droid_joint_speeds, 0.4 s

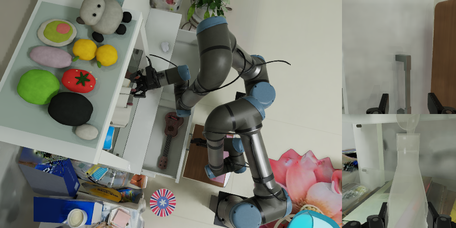R joints -72 -129 -126 64 97 -1, 652 -174 563, 90 40 -16, 41 -91 1, 50. L joints -148 -161 -137 56 128 41, 239 -48 213, 71 0 -71, -71 0 -71, 54. Camera 331 201 1658, 6 -26 -96, -97 -23 0

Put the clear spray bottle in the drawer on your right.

[-0.02, 0.03, -0.12, 0.09, 0.02, 0.00, 0.88, 0.00, 0.00, 0.00, 0.00, 0.00, 0.00, 0.38]
